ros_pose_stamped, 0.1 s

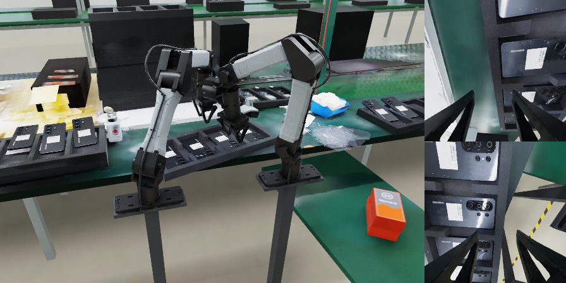R 189 -98 87, 8 -14 -99, -93 -36 -3, 63. L 375 -30 86, 4 2 -100, -99 -17 -4, 63. Camera -754 239 646, 83 -22 -50, -26 -97 0
right_pose: {position: {x: 0.1889, y: -0.0983, z: 0.0872}, orientation: {x: 0.820, y: -0.567, z: 0.075, w: 0.034}}
right_gripper: {position: 0.0628}
left_pose: {position: {x: 0.3747, y: -0.0300, z: 0.0857}, orientation: {x: -0.764, y: 0.645, z: -0.010, w: 0.019}}
left_gripper: {position: 0.0627}

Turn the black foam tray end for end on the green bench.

right_pose: {position: {x: 0.1794, y: -0.1014, z: 0.0787}, orientation: {x: 0.810, y: -0.580, z: 0.064, w: 0.058}}
right_gripper: {position: 0.0616}
left_pose: {position: {x: 0.3684, y: -0.0316, z: 0.0772}, orientation: {x: -0.749, y: 0.662, z: 0.019, w: 0.018}}
left_gripper: {position: 0.0617}
